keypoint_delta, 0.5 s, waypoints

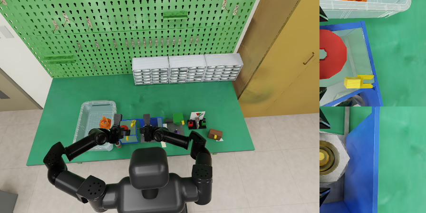R -107 1318 616, -8 82 56, 99 2 12, 90. L -284 1238 570, 9 82 56, 99 0 -16, 96. Camera 1425, -1 85 53, 100 1 0

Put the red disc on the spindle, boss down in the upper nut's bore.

R500500500500500500500500500 L500506504468501504535501494
